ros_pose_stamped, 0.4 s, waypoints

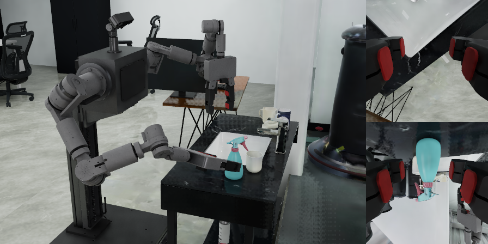R 550 -71 101, 30 85 -43, -94 33 0, 106. L 389 433 169, 1 -1 -100, -68 -73 0, 106. Camera 936 -1682 891, -32 88 -34, 94 34 0
right_pose: {position: {x: 0.5495, y: -0.0707, z: 0.1007}, orientation: {x: -0.489, y: 0.689, z: 0.309, w: 0.437}}
right_gripper: {position: 0.1060}
left_pose: {position: {x: 0.3889, y: 0.4331, z: 0.1689}, orientation: {x: 0.930, y: -0.367, z: 0.006, w: 0.000}}
left_gripper: {position: 0.1060}

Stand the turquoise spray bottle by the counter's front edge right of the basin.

right_pose: {position: {x: 0.5516, y: -0.0622, z: 0.0920}, orientation: {x: -0.491, y: 0.690, z: 0.309, w: 0.433}}
left_pose: {position: {x: 0.3861, y: 0.4323, z: 0.1678}, orientation: {x: 0.930, y: -0.367, z: 0.006, w: 0.001}}
